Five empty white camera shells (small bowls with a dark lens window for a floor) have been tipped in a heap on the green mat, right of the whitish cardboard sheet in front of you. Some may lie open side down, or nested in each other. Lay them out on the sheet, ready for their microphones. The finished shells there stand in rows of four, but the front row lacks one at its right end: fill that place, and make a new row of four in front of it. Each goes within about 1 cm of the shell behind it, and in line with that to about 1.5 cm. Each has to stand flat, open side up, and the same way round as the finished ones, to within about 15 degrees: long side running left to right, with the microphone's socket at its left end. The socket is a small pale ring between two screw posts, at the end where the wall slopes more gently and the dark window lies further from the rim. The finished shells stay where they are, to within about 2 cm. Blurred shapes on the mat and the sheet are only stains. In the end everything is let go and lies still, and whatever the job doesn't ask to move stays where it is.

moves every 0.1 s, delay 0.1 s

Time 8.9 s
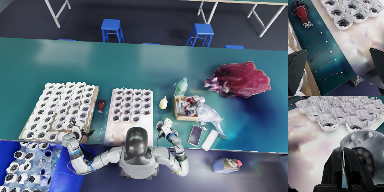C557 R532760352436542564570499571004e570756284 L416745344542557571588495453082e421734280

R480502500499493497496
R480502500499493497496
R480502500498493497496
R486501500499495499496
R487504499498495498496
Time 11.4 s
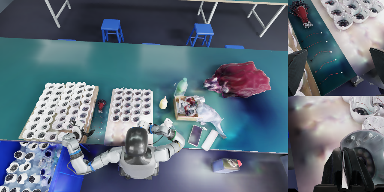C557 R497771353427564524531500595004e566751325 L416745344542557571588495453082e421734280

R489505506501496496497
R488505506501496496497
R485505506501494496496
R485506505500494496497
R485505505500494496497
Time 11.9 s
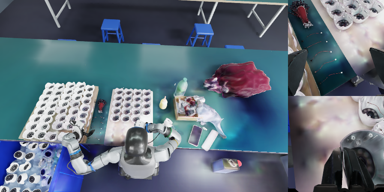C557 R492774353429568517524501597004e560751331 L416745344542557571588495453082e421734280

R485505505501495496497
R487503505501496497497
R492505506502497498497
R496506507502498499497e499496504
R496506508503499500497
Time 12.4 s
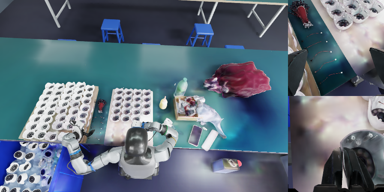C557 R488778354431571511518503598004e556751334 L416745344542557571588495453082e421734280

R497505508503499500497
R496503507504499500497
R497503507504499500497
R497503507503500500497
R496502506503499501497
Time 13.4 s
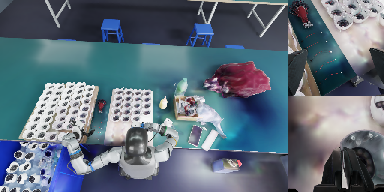C557 R488784355432572510518503598004e557751333 L416745344542557571588495453082e421734280

R496498506504499501497
R496499506504499501497
R496499506503499500497
R497499506
R497499505503499500497
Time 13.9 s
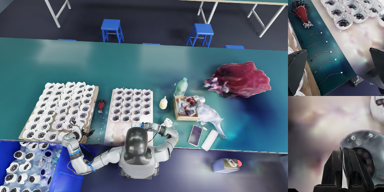C557 R487786356432572511518502598004e557752333 L416745344542557571588495453082e421734280

R496498506504499501497
R496498506504499501497
R497498505503499501497
R498498504
R498497503
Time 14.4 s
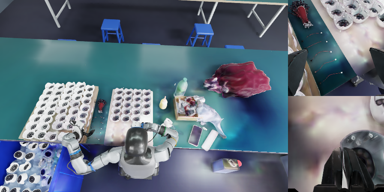C557 R487787357431571511518502598004e556752333 L416745344542557571588495453082e421734280

R498497503
R499497503
R499497503
R499497503
R499497503
R498497503
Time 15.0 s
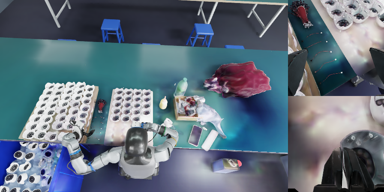C557 R487787357431572511517501599004e556752333 L416745344542557571588495453082e421734280

R498498502
R499498501
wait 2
R498500502502498499497
R497502505504496499497
R498504504503496499497
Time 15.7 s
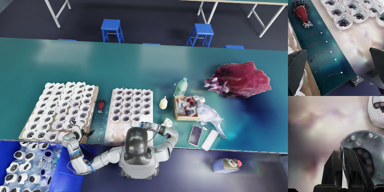C557 R486786358431571512515498599004e556752334 L416745344542557571588495453082e421734280

R500506501
R500504500500500499514
R501503500500500499510
R501502500500500499506
R502502500
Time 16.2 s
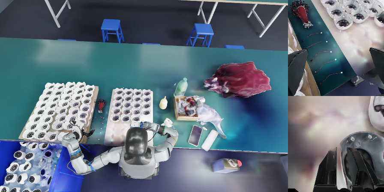C557 R485787358431571511513497599014e555751334 L416745344542557571588495453082e421734280

R502502500
R502502500
R501496500
R501490500
R500478500
R500469499
R518464502502495498507
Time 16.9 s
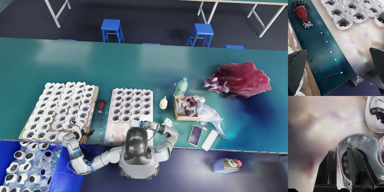C557 R486781359432572512512495599014e557746335 L416745344542557571588495453082e421734280

R537464505504489496507
R546462506506484495505
R544461507507483495500
R544461508508483495500
R545461508507483495500
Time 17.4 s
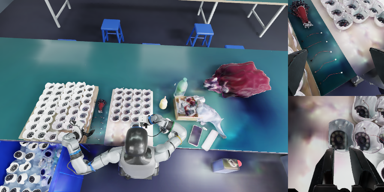C557 R504764362437577505492486599020e567732332 L416745344542557571588495453082e421734280

R544464510508483494500
R542466510509483494500e508488488
R532477508507486495500e504494493
R524485507506490497500
R518490506505492497500
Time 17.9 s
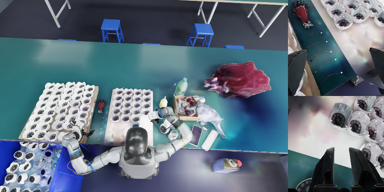C557 R519753365442582499468479592020e572724326 L416745344542557571588495453082e421734280

R517491505505493497500
R516491505504494498500
R516493505504494498500
R517495506505493498500e500492498
R518497506505492497500e500491497
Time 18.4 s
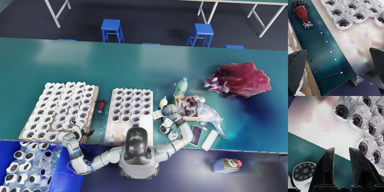C557 R526750367447585498456474586020e572723326 L416745344542557571588495453082e421734280

R519500504504492497500
R513502501501494499500
R514501502503494499500
R516502503503494498500
R518503504504493498500
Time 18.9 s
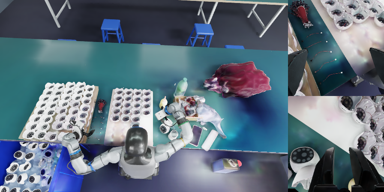C557 R532751368451587497445472579020e572721326 L416745344542557571588495453082e421734280

R518502505504493498500e498492501
R514502503503494498500
R513504502502494499500
R513508502502494499500
R514507504503493499500
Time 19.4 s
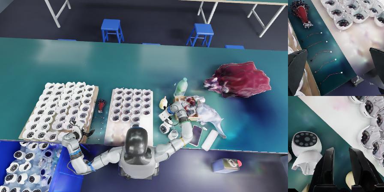C557 R538752369456590497436471571020e571720326 L416745344542557571588495453082e421734280

R514508503503493499500
R511506503503494499500
R509508502503495499500
R507510503503495499500
R508513503503495499500
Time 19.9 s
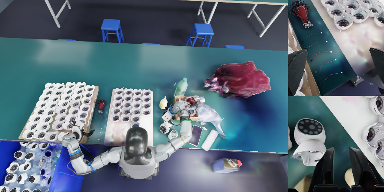C557 R543756370460592496427471562020e570720328 L416745344542557571588495453082e421734280

R509514504503495499500
R509512503503496499500e496498505
R507510503503496499500e495496505
R507509501
R506509501501498501500
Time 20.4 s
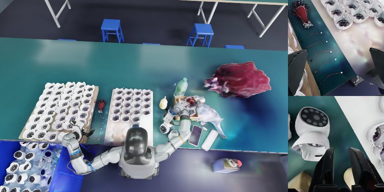C557 R546762370465593497421472554020e568721330 L416745344542557571588495453082e421734280

R504507503502498501500
R505507503502498500500
R506507502
R505506502501499500500
R504504502502499500500e496497504
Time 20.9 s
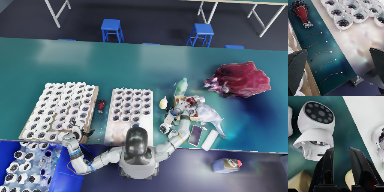C557 R548765371465594497418471550020e567722332 L416745344542557571588495453082e421734280

R504504503e496496504
R505504501501500500500
R505505501500500500500
R502502502
R503503502501500501500
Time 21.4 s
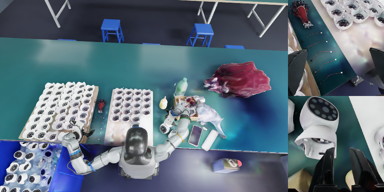C557 R549767371467594497416472546020e566722333 L416745344542557571588495453082e421734280

R504504501
R503503502501500500500
R503502502
R503503502502500500500
R503504502
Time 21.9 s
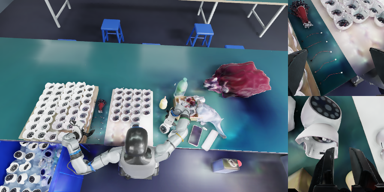C557 R550768371467594497415472544020e565724334 L416745344542557571588495453082e421734280

R504504502501500500500
R503503502501500500500
R502501502
R502500501
R502500501
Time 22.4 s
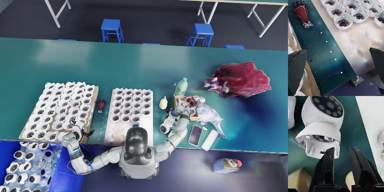C557 R550770371468595498414472542020e565725335 L416745344542557571588495453082e421734280

hold
R502500501
hold
hold
hold
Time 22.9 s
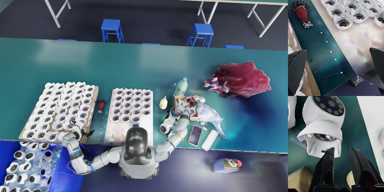C557 R551770372468595498414472543020e565725334 L416745344542557571588495453082e421734280

hold
hold
R499504500502501500500
R498509501503501500500
R498514500
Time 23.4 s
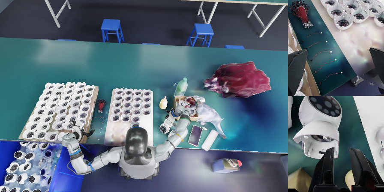C557 R550770372466594500415470544020e565725334 L416745344542557571588495453082e421734280

R495515502
R496515502
R496515502
R496511502
R497508502
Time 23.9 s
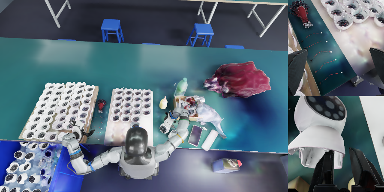C557 R548777372467594500415470544020e566727333 L416745344542557571588495453082e421734280

R497507502
R497506501
R498505501
R499502501501500500480
R500501502501500500480
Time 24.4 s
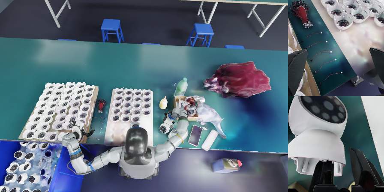C557 R547780372467594501415470544014e566728333 L416745344542557571588495453082e421734280

R500499502501500500492
hold
hold
hold
R501496501
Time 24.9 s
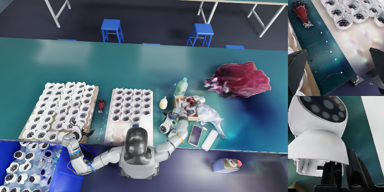C557 R547780372467594501416470544005e566728333 L416745344542557571588495453082e421734280

R501493500
R501490500
R499488500
R499487500
R500485500
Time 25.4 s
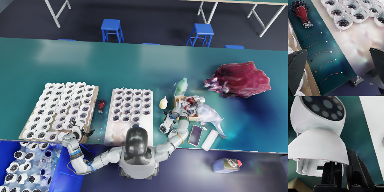C557 R547777372467595501415470544005e567726332 L416745344542557571588495453082e421734280

R499481500
R499477499
R498472499
R499469499
R499479499
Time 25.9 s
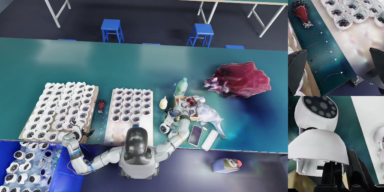C557 R547767372468595502415470543005e567722332 L416745344542557571588495453082e421734280

R499490499
R500498499
hold
hold
R494500502502506498496
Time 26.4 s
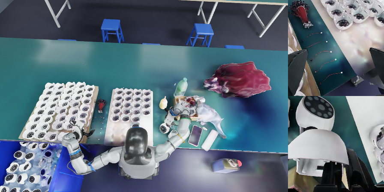C557 R547764372467594501415470544005e567720331 L416745344542557571588495453082e421734280

R489501504504511495496
R488503504504512493496
R485505505504512493496
R485504506504514493496
R487504505504513493496
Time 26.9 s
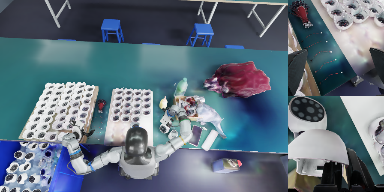C557 R542765373475596511422474556005e569716327 L416745344542557571588495453082e421734280

R486504505504513493496
R486503506505514493496
R488502506505514494496
R487502506505514493496
R486503506506514493496
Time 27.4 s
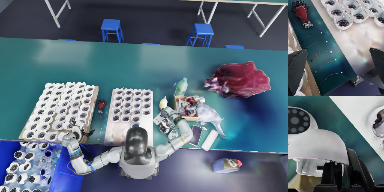C557 R536766375487597519433477570005e568714327 L416745344542557571588495453082e421734280

R486502506505512493496
R488502506506513493496
R487501507506514493496
R490501506506514493496
R489502507506514493496e483507518
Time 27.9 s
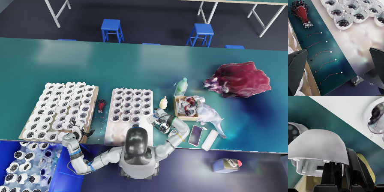C557 R530768376500597525444479580005e564714332 L416745344542557571588495453082e421734280

R489502507506515493496e479508520
R488499509508513494496
R488499509508514494496
R488500509508514493496
R490501508507514493496
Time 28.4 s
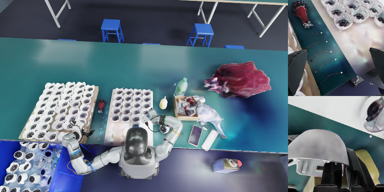C557 R524771377517594528460480589005e552716341 L416745344542557571588495453082e421734280

R492501509507515494496
R491501509508515494496
R489502509507514494496
R489501509508514493496
R489502509508515493496
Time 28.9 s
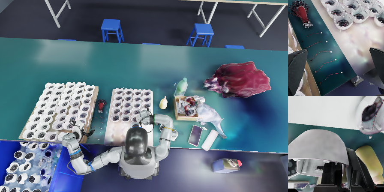C557 R519773379532590529476478595005e538719346 L416745344542557571588495453082e421734280

R490501509507514494496
R490501509507514494496
R491501508507514494496
R490502507506513494496
R496500507505510496496
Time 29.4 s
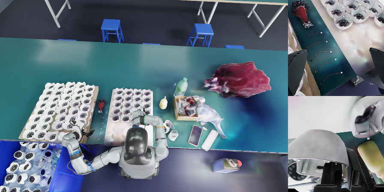C557 R514776380544585528491474596005e524723346 L416745344542557571588495453082e421734280

R500502507504505498496
R502504507503502498496
R500507506503500498496e493505498
R500507507503499498496
R502507505
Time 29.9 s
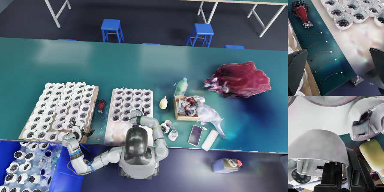C557 R513779382548584526498472596005e518727345 L416745344542557571588495453082e421734280

R501505506
R501505505
R501504505
R501504506503499499496
R500503506503499498496
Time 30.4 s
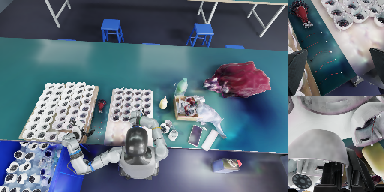C557 R513782382548584526498472596005e517729344 L416745344542557571588495453082e421734280

R500502506503499498496
R500501506503499498496
R502501506503499498496
R501502506503498498496
R501501507503498498496
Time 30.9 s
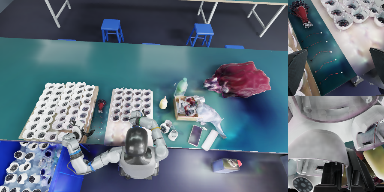C557 R513783382548584525499472596005e517730344 L416745344542557571588495453082e421734280

R501501507503498498496
R501501506503498498496
R501501506503499498496
R501501506503499498496
R501501507504499498496
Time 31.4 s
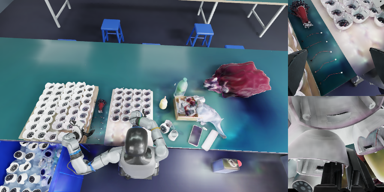C557 R513785383548584524500472596005e516732344 L416745344542557571588495453082e421734280

R502500506503498497496
R501498506503498497496
R501497506503498497496
R501497505503498498496
R502497505503498498496
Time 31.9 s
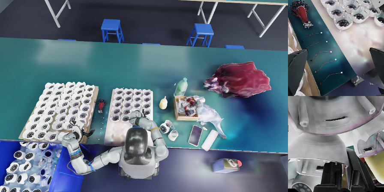C557 R512786383548584525499472596005e515733343 L416745344542557571588495453082e421734280

R502497504503498498496
R501497504503499498496
R501498503
R501499502
hold
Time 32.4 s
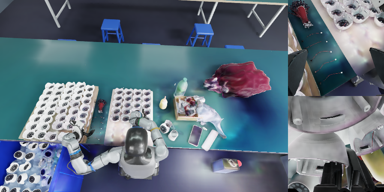C557 R513785385550582528498469595005e515733343 L416745344542557571588495453082e421734280

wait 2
R499501502
R498501505
R499502505
R500503502
R501502501501500500514
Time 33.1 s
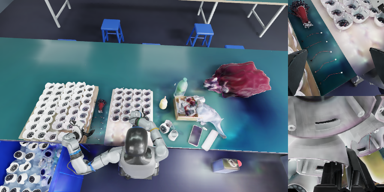C557 R512786386549582528497469595005e514734342 L416745344542557571588495453082e421734280

R500500500501500500507
hold
hold
hold
hold
